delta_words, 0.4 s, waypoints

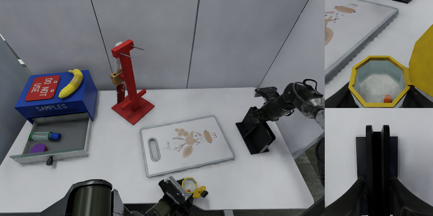R 379 591 413, -3 96 26, 99 -1 16, 25. L 82 682 180, 66 45 60, 67 0 -74, 51. Camera 699, -1 78 63, 100 2 0

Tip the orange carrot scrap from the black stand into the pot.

R right 1 down 2 away 5 tipaway 1 cw 1 tipleft 1 open 25 L left 5 down 7 tipleft 1 close 40
